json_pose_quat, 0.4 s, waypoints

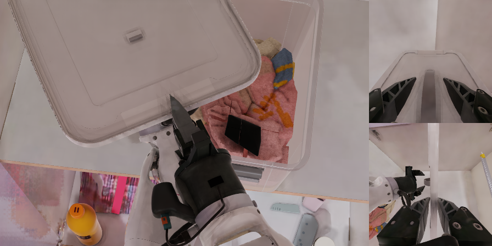R 472 83 476, 83 56 -7, 6 3 100, 14. L 634 202 415, 74 50 45, -56 83 0, 59. Camera 120 14 1210, 41 7 -91, 17 -99 0
{"right": {"position": [0.472, 0.083, 0.476], "rotation": [0.321, 0.344, 0.644, 0.603], "gripper": 0.014}, "left": {"position": [0.634, 0.202, 0.415], "rotation": [0.813, -0.155, 0.503, 0.250], "gripper": 0.059}}

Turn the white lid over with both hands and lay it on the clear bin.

{"right": {"position": [0.472, 0.072, 0.474], "rotation": [0.338, 0.360, 0.634, 0.594], "gripper": 0.000}, "left": {"position": [0.593, 0.190, 0.388], "rotation": [0.808, -0.102, 0.525, 0.247]}}
